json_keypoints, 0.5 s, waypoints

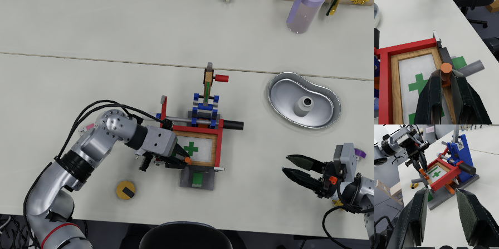R 233 -191 143, 37 92 -11, 80 -38 -46, 31. L 244 16 93, -25 -84 -49, -95 32 -6, 10. Camera 68 2 925, 29 1 -96, 5 -100 0
{"right": {"points": [188.2, -301.2, 155.3, 212.4, -181.0, 154.4, 253.2, -200.1, 130.7]}, "left": {"points": [273.9, 116.2, 152.0, 229.5, 20.7, 92.5, 257.9, 11.1, 94.3]}}

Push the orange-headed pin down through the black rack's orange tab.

{"right": {"points": [188.3, -301.3, 155.4, 212.0, -180.8, 154.7, 253.6, -200.3, 130.6]}, "left": {"points": [273.0, 117.6, 138.9, 233.4, 20.9, 79.1, 252.4, 14.6, 79.9]}}
